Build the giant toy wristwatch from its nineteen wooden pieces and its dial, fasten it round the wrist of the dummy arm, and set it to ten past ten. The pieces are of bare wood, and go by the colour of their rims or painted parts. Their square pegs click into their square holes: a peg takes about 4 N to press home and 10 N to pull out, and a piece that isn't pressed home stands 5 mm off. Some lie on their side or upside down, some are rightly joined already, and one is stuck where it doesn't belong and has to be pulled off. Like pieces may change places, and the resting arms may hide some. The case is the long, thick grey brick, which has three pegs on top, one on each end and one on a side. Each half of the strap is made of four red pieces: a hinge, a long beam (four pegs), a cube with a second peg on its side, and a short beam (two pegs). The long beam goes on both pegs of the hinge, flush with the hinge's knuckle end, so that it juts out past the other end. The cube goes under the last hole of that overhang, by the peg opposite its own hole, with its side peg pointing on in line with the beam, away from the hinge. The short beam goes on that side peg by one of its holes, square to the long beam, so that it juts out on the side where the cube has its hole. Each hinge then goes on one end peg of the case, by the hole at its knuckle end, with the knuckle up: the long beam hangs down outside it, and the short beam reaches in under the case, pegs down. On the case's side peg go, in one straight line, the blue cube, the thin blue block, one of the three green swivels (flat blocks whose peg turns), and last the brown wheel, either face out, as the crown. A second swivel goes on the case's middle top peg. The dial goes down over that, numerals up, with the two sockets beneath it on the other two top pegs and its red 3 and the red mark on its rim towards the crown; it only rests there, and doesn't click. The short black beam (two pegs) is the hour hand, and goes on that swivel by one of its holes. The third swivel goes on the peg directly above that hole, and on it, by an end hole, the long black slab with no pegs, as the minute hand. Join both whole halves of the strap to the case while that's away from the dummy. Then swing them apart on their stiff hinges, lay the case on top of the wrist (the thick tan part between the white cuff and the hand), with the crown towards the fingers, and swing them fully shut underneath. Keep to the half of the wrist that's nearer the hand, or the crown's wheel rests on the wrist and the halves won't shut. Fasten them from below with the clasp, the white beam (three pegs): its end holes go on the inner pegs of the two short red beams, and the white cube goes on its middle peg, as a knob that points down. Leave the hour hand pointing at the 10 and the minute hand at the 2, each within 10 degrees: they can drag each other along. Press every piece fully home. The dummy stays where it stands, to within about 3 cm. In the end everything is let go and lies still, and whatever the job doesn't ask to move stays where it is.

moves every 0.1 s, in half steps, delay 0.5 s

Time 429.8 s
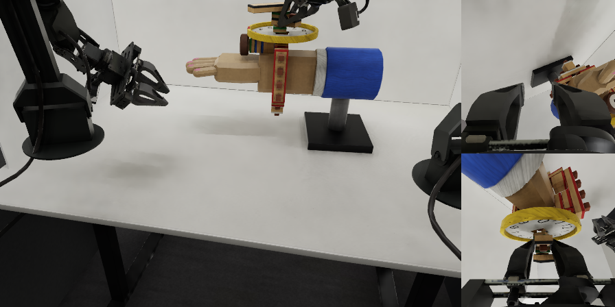C531 R534545476443572539442498419031 L467576436570564531500544410030

R500496502
R500496502
R498496502
hold
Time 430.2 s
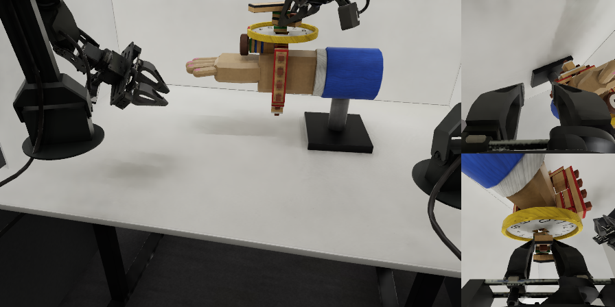C531 R535545476443572540441498419031 L467576436570564531500544410030

R500494502
R500496502
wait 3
R502500498500502500490
R507504494502504500490
R507506494
R505506493
R502506491
R505506493
R502504491
R502504491
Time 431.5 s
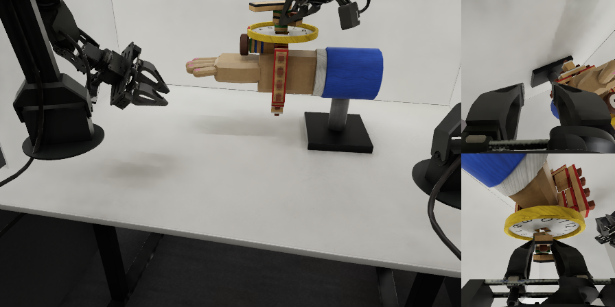C531 R535545477443571542440499420031 L467576436570564531500544410030

R503504493
R502504491
R502506491
R501504496
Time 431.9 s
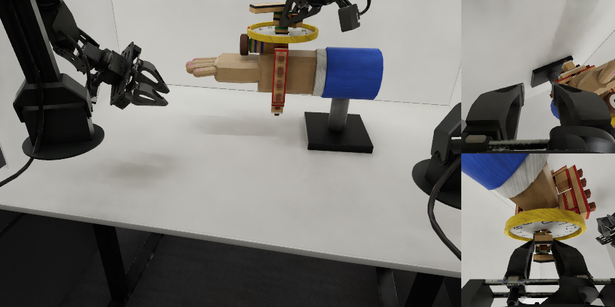C531 R536545477444571542439499420031 L467576436570564531500544410030

R502504498
R502506498
R502506498
R502508498
R502508498
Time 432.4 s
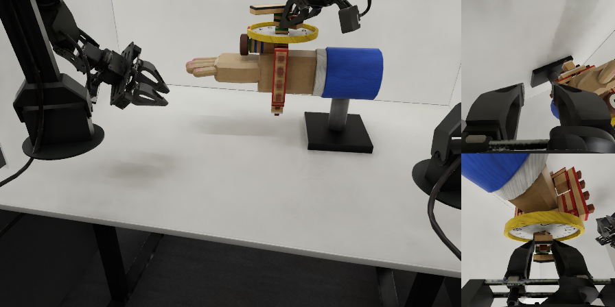C531 R536546476443571542440499420031 L467576436570564531500544410030

R501508496
R504508497
R502510498
R502510498
R502508498
R502510498
R500510498
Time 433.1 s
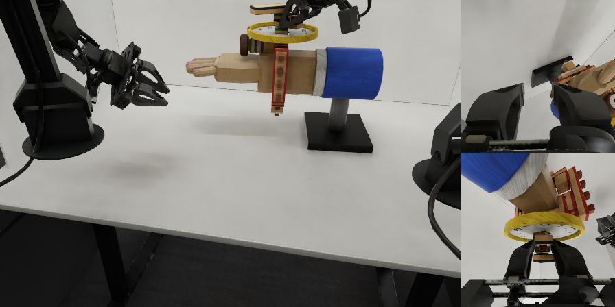C531 R536546476443570543439499421031 L467576436570564531499544410030

R500508498
R502508500
R500508498
R502506500
R500506500
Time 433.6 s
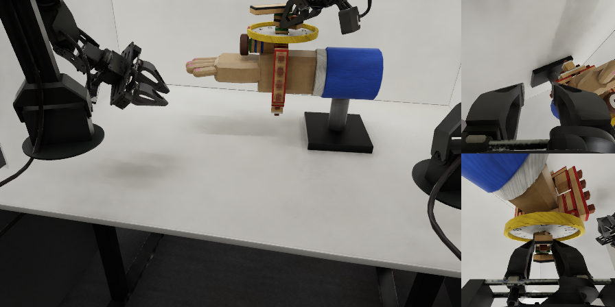C531 R536546476443570543439500421031 L467576436570564531499544410030

R500506500
R500506500
R500506500
R500506500
R500498500
R502494500
R499494496497498496490
R499494496495498495490
R500494500497500495490
R496496501
R496498503
R496498503
R496500503
R496500503
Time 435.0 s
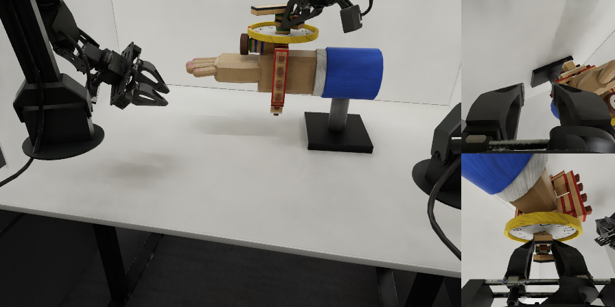C531 R537546475445573541440499420031 L467576436570564531499544410030

R496502503
R496504503
R496504503
R496506501
R496506501
R496506503
R496508501
R496510501
R494508501
R496508501
R496510501
R496508503
R496508503
R496512501
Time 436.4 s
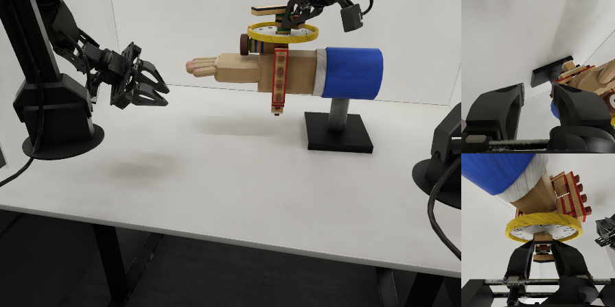C531 R537546476445573541439500420031 L467576436570564531499544410030

R496512501
R496512503
R496512503
R496514501
R494512501
R496512503
R496512503
R496512501
R496512501
R496512503
R496512501
R496512501
R496502501
R496492501
R494496501498498500490
R493494504498498502490
R491496504
R491498504
R493498504
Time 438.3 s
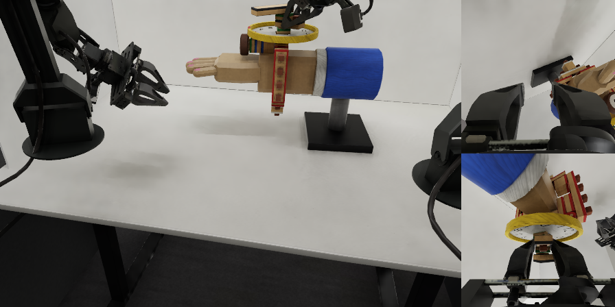C531 R537546475445573541439500420031 L467576436570564531499544410030

R493500504
R493502504
R493502504
R495502503
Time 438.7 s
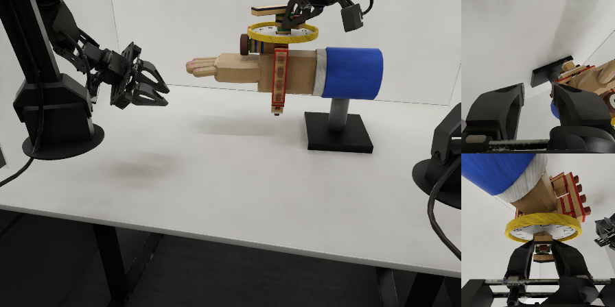C531 R537546475445573541440499420031 L467576436570564531499544410030

R494504501
R494504501
R494504501
R494506501
R496506503
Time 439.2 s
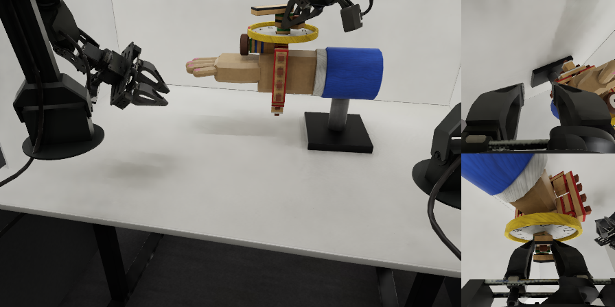C531 R536546476444572541440498420031 L467576436570564531499544410030

R494508501
R494510501
R496512501
R496506501
R498506498
R496504499
R498504498
R498506498
R495506497
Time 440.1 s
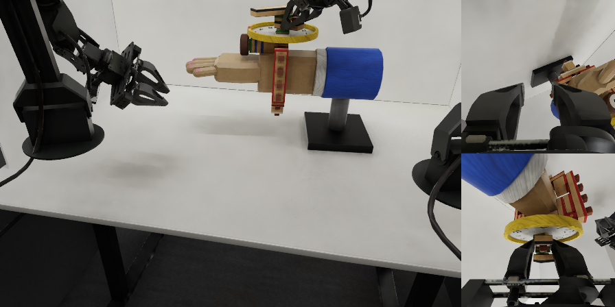C531 R536547476444572540440498420031 L467576436570564531499544410030

R496508499
R498508498
R498508498
R498506498
R498506498
R498506498
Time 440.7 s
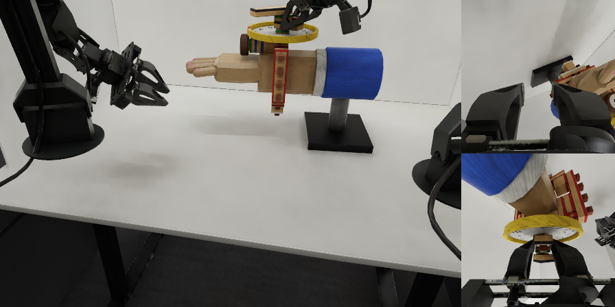C531 R536547476444572541440498420031 L467576436570564531499544410030

R500508498
R498506498
R498506498
R500508498
R498504498502500500490
R498500498
hold
R500504498
R500504498
R498504498
R500506498
R500508498
R500508498
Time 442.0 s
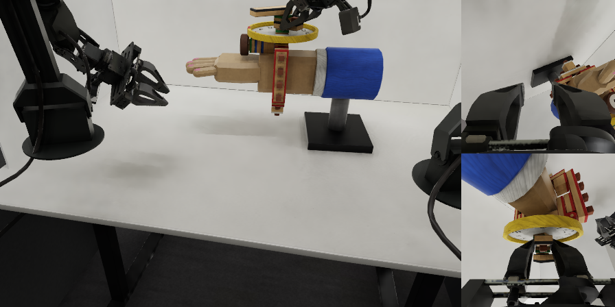C531 R536547476443571541440498420031 L467576436570564531499544410030

R498512498
R500518498
R500522498
R501526496
R501528496495500497490
